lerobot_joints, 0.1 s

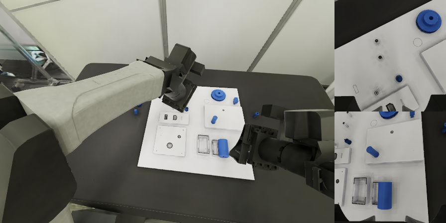R joints 7 66 40 -30 -9 17, 250 -179 78, 52 22 -83, -3 -96 -28, 51. L joints -30 119 95 -37 0 0, 416 14 70, 43 -24 -87, -49 -87 -1, 33. Camera 123 10 512, 53 8 -84, 8 -100 -4
{"right_j1.pos": 7.4, "right_j2.pos": 66.3, "right_j3.pos": 40.1, "right_j4.pos": -30.4, "right_j5.pos": -8.8, "right_j6.pos": 16.5, "right_grip.pos": 69, "left_j1.pos": -29.7, "left_j2.pos": 119.1, "left_j3.pos": 95.5, "left_j4.pos": -36.8, "left_j5.pos": -0.4, "left_j6.pos": -0.2, "left_grip.pos": 44}

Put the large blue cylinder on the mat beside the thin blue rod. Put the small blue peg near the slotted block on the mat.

{"right_j1.pos": 8.9, "right_j2.pos": 67.0, "right_j3.pos": 39.8, "right_j4.pos": -29.4, "right_j5.pos": -8.9, "right_j6.pos": 19.0, "right_grip.pos": 70, "left_j1.pos": -31.2, "left_j2.pos": 120.8, "left_j3.pos": 98.5, "left_j4.pos": -37.6, "left_j5.pos": -0.2, "left_j6.pos": -0.4, "left_grip.pos": 43}
